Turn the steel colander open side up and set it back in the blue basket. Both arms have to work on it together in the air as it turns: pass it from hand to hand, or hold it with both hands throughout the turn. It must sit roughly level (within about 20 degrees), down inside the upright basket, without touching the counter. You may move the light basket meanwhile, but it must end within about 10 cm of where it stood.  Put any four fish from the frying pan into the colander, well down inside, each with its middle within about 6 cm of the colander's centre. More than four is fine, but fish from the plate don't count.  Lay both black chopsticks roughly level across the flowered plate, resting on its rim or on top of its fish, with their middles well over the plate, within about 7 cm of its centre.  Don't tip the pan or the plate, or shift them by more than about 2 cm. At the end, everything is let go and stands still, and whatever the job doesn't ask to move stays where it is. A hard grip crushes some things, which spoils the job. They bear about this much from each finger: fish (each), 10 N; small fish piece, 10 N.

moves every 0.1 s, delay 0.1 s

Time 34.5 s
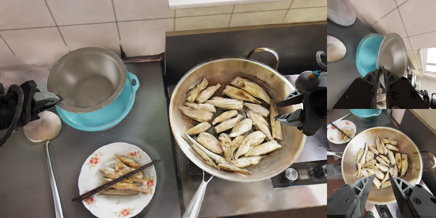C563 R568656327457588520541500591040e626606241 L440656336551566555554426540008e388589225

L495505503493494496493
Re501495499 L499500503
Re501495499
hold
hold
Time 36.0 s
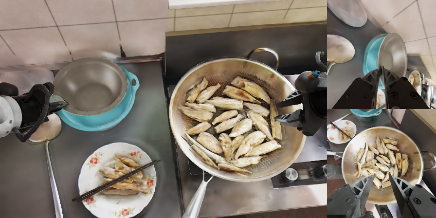C563 R568657327457588519541500591040e627605241 L440668338536577553562438547008e388595231

L502525497
L500513498
L501506498
hold
hold
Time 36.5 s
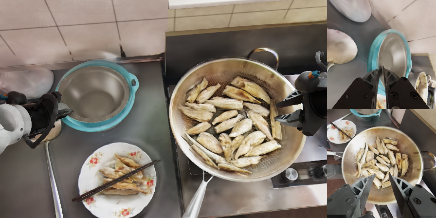C563 R568657327457588519541500591040e626606243 L440676338535577553563439548008e389598233

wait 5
R493512510500497499508 L500500499500500500514
R487524521499495497508 L500500499500500500510
R478535530498491496505 L497496496499500500506
R475540537498489496500 L495491493
R473543539497489496500 L494488493
R475543539498490495500 L494487493
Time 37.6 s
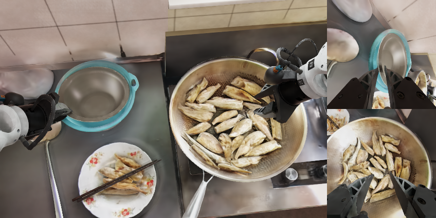C563 R560673341462592512528499596048e616616259 L440674336535578552563439548018e388596231

R480534532498492496500e467503540 L493485491
R484527524498494496500e472498532 L492483490
R494513515499497497500 L487473485
R497504504 L483463479
L478456477
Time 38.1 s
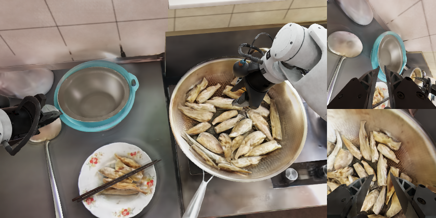C563 R551686353466594506517500599048e602619275 L436664329536578552562439548018e388588223

L478455475
Re503493501 L480460478
Re504492501 L483465481
R503500500 L490480490
L495493498e503491495
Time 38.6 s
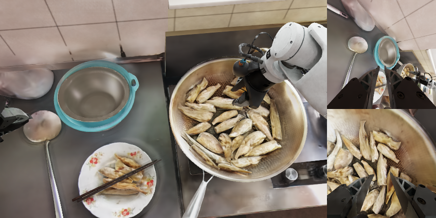C563 R551686353467594506516500599048e602617275 L428645318536578552563439548018e391576208

Le501495500
L500502498
hold
hold
hold
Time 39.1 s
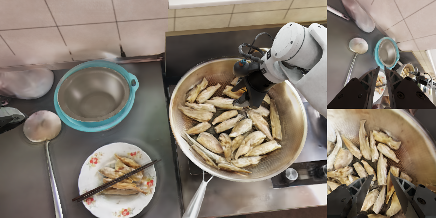C563 R552686353467594506516500599048e602617276 L427645318535578552563439548018e391574207

hold
hold
R493511501500497500495
R487522501500495500495
R489524500500496500495
R496520499
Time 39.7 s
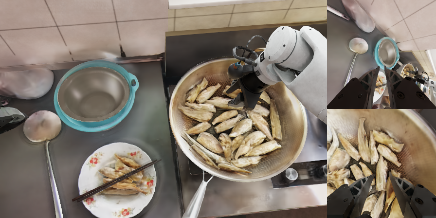C563 R548691353466594505512499599043e600619277 L427644318535578552563439548018e391574207

R498517499
R498517499
R499511499
R500505499
R501503499
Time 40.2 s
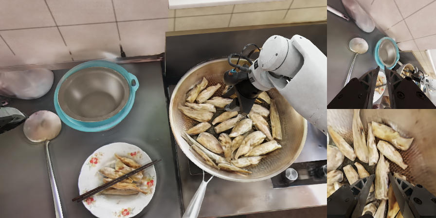C563 R547697353466594505511499599041e597621277 L427644318535578552563439548018e391574207

R501503499
R500503499
R500502499
R500502499
R500502499
R500502499
R500502499
R500502499
R500502499
R500502499
R500501499500500500495
R500500499500500500495
R500500498499500500495
R501500499499500500495
R500499499499500500495
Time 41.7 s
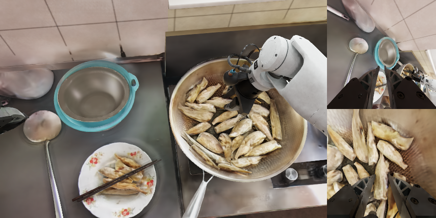C563 R547697353466594505511499599035e597621277 L427644318535578552563439548018e391574207

R500499499500500500495
R500499499500500500495
R500499500500500500495
R500499500500500500507
hold
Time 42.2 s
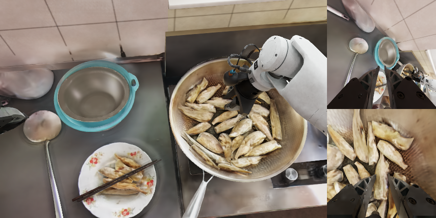C563 R548697353466594505511499599032e598621277 L427644318535578552563439548018e391574207

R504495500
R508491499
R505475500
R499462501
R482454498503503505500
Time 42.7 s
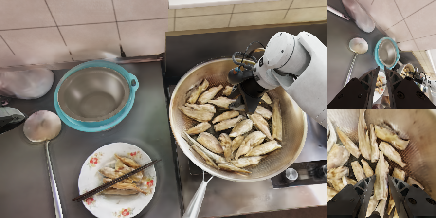C563 R550691352467594503512501599032e600620276 L427644318535578552563439548018e391574207

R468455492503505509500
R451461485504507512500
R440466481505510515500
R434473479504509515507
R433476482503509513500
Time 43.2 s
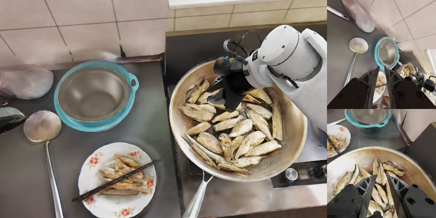C563 R528671346450586514527499596030e605621271 L427644318535578552563439548018e391574207

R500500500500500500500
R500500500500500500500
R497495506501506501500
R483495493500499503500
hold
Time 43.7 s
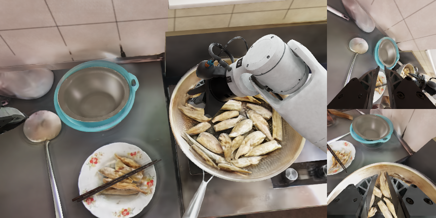C563 R518668343446582518532500595028e603625269 L427644318535578552563439548018e391574207

hold
R509504502501493498514
R518509502501486496506
R532516505501480492500
R538519505501475491500
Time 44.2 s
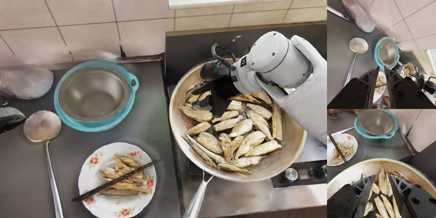C563 R522671342447584510516498599036e603622271 L427644318535578552563439548018e391574207

R542520507501474490500
R540521506501473490500
R537520506501473491500
R537519506501474491500
R530515505501480493500e489485516
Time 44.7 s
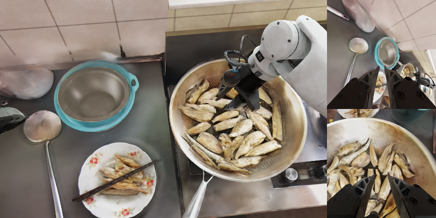C563 R542682344462592488465497593034e599615279 L427644318535578552563439548018e391574207

R523512504500485495500e492484513
R514505504500493496500
R503500502
hold
hold
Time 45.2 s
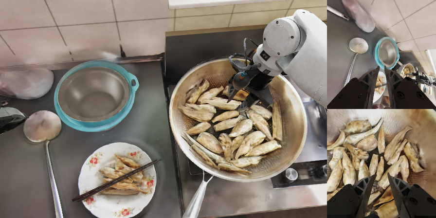C563 R550686346471594483449500586034e595611284 L427644318535578552563439548018e391574207

hold
R494510497501503501495
R490521493501507501495
R495524491499505500495
R498519494499502500495
R498516499500501500495e498498502
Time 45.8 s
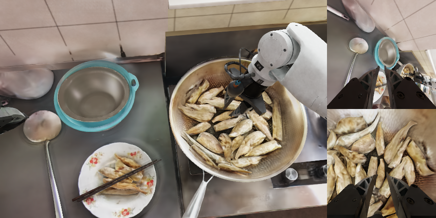C563 R548693344469594485455499589028e596613282 L427644318535578552563439548018e391574207

R499516499e497497504
R502509500
R501503500
hold
hold
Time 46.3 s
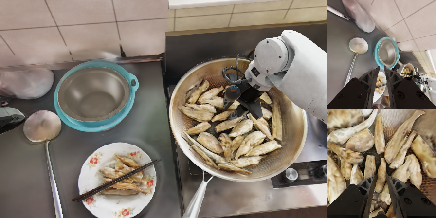C563 R547697343469594485455500589024e595613283 L427644318535578552563439548018e391574207

R500500500500500500495
R500499500500500500495
R499499500500500500495
R500499500500500500495
R500499500500500500495
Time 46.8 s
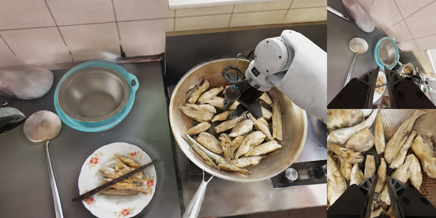C563 R547697343469594485455500589021e596613283 L427644318535578552563439548018e391574207

R500499500500500500507
R499482500
R499466500
R489455502501505504500
R479454500500509506500
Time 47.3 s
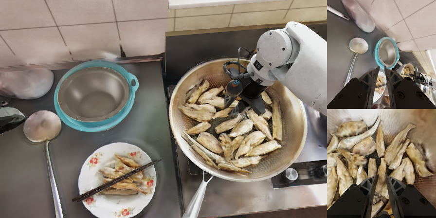C563 R546689343468594485457500590021e598611282 L427644318535578552563439548018e391574207

R460458497498517511500
R443461497497524516500
R436469495497525516500e509506490
R434474495498525514500e503513492
R432484498499521507500
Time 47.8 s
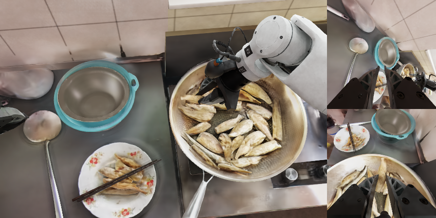C563 R520668342444583498496499600021e601610279 L427644318535578552563439548018e391574207

R429493500500518503500
R424496501500516502500
R426498502500516502500
R425497503500517502500
R425498502499517501500
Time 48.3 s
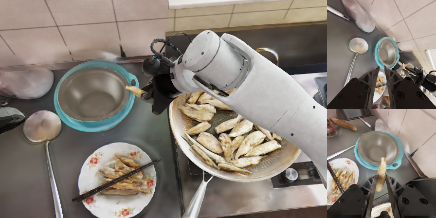C563 R484665343442580518530500595021e585622284 L427644318535578552563439548018e391574207

R429506509500518497500e441481528
R424512508500519495500e423494520
R442528506498514493500e430499511
R463541504496507493500e445498504
R487543508496503493500
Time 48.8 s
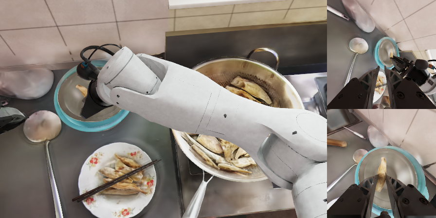C563 R452672344452582530553501585021e558619292 L427644318535578552563439548018e391574207

R496537508497501494500
R499520505499501496500
R501506502
Re500496502
hold
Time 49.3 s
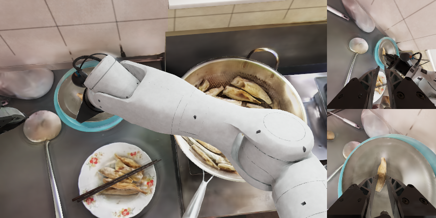C563 R450683346458587527554500584021e548618291 L427644318535578552563439548018e391574207

R501500503
R501500502
hold
hold
hold
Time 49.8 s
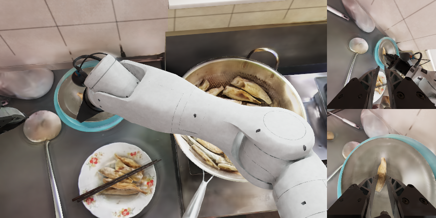C563 R450683346459587528555499584021e548617292 L427644318535578552563439548018e391574207

R500500500500500500521
R500500500500500500521
R506484497500500500512
R511469493e521484508
R524458492500497502500e538476510
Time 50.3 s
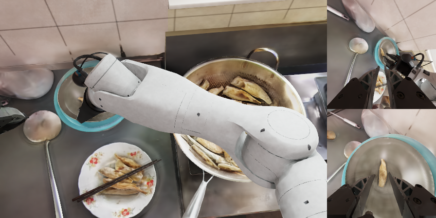C563 R452680344459587527555500584040e552616292 L427644318535578552563439548018e391574207

R536457491502494501500
R554473493502490502500
R562487493502485504500
R573498497501484502500e569464486
R571499496501483502500e559464481
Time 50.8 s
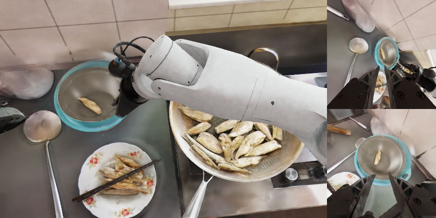C563 R476666341449584520539502592040e579604292 L427644318535578552563439548018e391574207

R574500499502484502500
R574502497502485502500
R573504497501484501500
R572507496501483500500
R570519498501484494500e517503485
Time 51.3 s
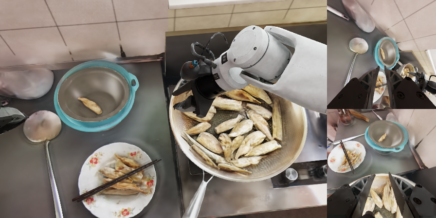C563 R512667339441581503506500600040e603593282 L427644318535578552563439548018e391574207

R567530497501483489500e508507492
R560535494501482487500
R560539494502483484500
R547532495501486487500
R534523496501489491500
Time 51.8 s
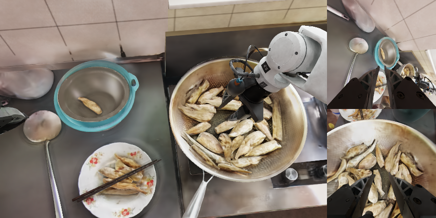C563 R544683337461591490473499596040e606593279 L427644318535578552563439548017e391574207

R518512498501495495500
R506504499e500505499
Re500505499
hold
R502501500
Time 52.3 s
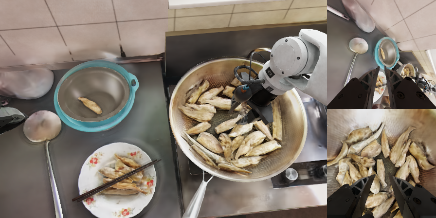C563 R550687337467594489466499594040e606595279 L427644318535578552563439548017e391574207

R502501500
R502501500
hold
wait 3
R494509497500490500495
R488519494499481500495
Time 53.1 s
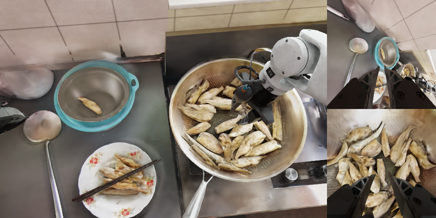C563 R551687337468594488464499593040e606595280 L427644318535578552563439548017e391574207

R489521493499487499495
R495518496500495499500
R497514499
R497513499
R498508499
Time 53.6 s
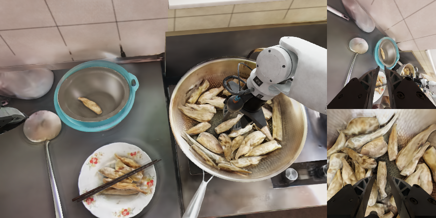C563 R547696335470594483450500587035e600599283 L427644318535578552563439548017e391574207

R499504499
R499502499
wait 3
R499501499500499500495
R499500499500500500495
R500500500500500500495
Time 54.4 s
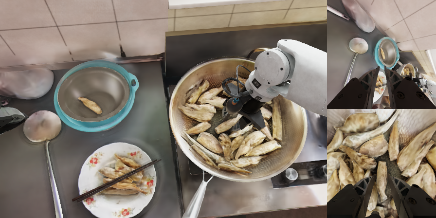C563 R547697335471594483450500586031e600599284 L427644318535578552563439548017e391574207

R500499501500500500495
R500499501500500500495
R500500500500500500495
R500500500500500500495
R500499500500500500495
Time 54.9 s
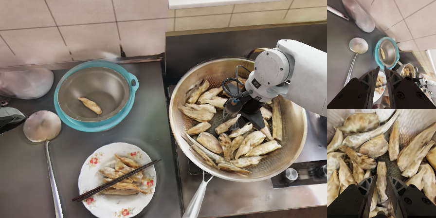C563 R547697335471594483449500586025e600599284 L427644318535578552563439548017e391574207

R500500500500500500495
R500500500500500500507
hold
hold
hold
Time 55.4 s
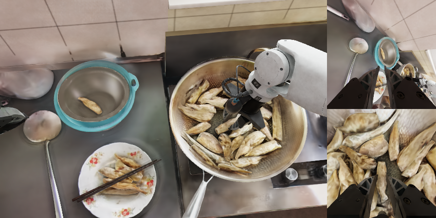C563 R547697335471594483449500586023e600599284 L427644318535578552563439548017e391574207

hold
R499483500
R499466501
R489455506500506504500
R479454507499510507500
R460457510498518512500
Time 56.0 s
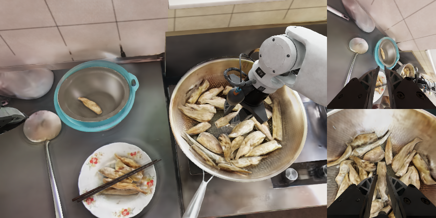C563 R544684335467593483455500589023e602595282 L427644318535578552563439548017e391574207

R444460513497526516500
R437467514497528515500e502514497
R436473513497527513500e498520499
R430483512498523509500
R428492513500520504500
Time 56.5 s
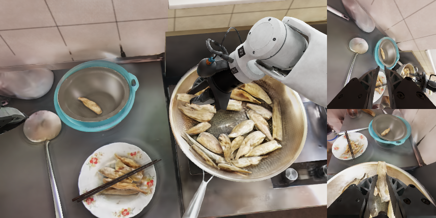C563 R514667342442582501502500600023e602599282 L427644318535578552563439548017e391574207

R426496512500518502500
R428498512500518501500
R428498514500518501500e446535517
R428498513499518501500e437537513
R431505513498518501500
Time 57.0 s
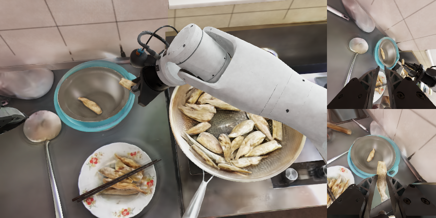C563 R477665350445581523537499593023e580611290 L427644318535578552563439548017e391574207

R436513512498516499500
R458530509496510497500
R478541507496504494500
R494544508496503493500
R494537504496501495500e472490501
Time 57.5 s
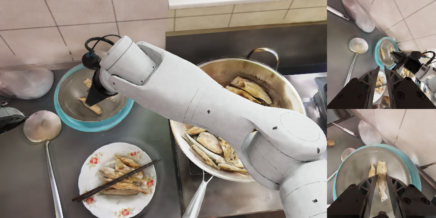C563 R454678354455584529554501584023e552618292 L427644318535578552563439548017e391574207

R500520504498501497500e486490502
R504506505
R501499503
hold
hold
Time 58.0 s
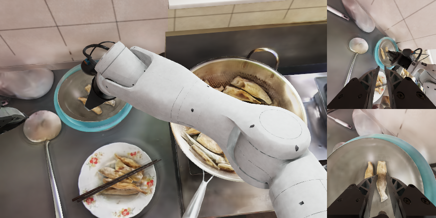C563 R454685355458587527555501583023e546616292 L427644318535578552563439548017e391574207

hold
R499500500501500500528
R499500500500500500528
R505485496500500500517
R510470493
R519458491501497501500e536482509
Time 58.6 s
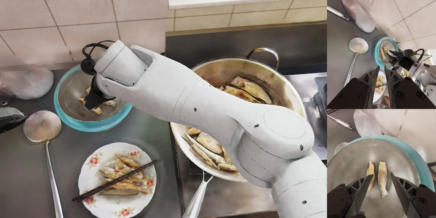C563 R455681354459587527555500583050e549615292 L427644318535578552563439548017e391574207

R526455488501495501500e544470510
R547468491503490501500
R558482487503484502500
R569496489502483502500
R566498487502481503500
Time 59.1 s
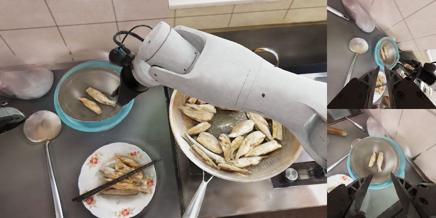C563 R475666347450584519539502592051e576603294 L427644318535578552563439548017e391574207

R570501488502481502500e553475478
R570501488502482502500
R570502489501482501500
R569504488501482501500
R568511492502483497500e523501481
